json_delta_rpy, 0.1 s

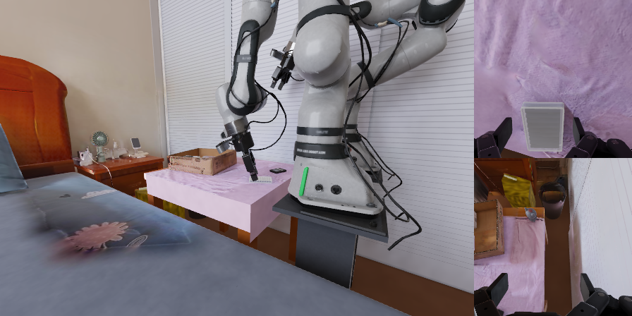R 350 -276 395, 48 -2 -88, -2 -100 1, 89. L 237 125 17, -31 -16 -94, 48 -88 -1, 77. Camera -120 759 234, 56 -80 -19, -82 -57 0

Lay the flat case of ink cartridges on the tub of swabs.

{"left": {"position": {"x": 0.1, "y": 0.1, "z": 0.4}}}
